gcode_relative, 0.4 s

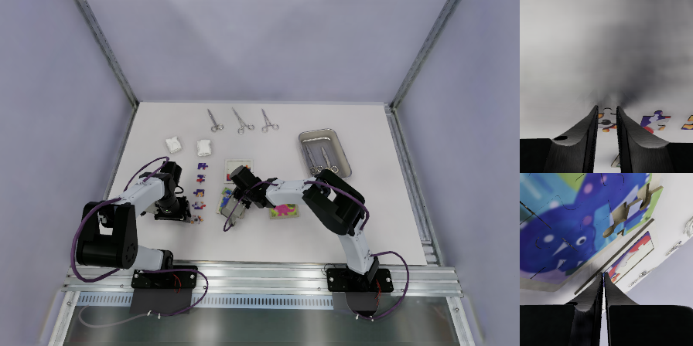R 340 74 14, 47 42 -78, 33 73 60, 0. L 195 268 14, -2 6 -100, 100 0 -2, 17. Camera -176 0 942, 52 1 -86, 2 -100 0

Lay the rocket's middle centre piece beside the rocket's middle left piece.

T1 G91 G1 X3.5 Y2.6 Z14.9 A1.5 B-1.1 C0.0 S0.0
T2 G91 G1 X10.8 Y-0.7 Z22.1 A-0.4 B-6.7 C0.0 S22.7
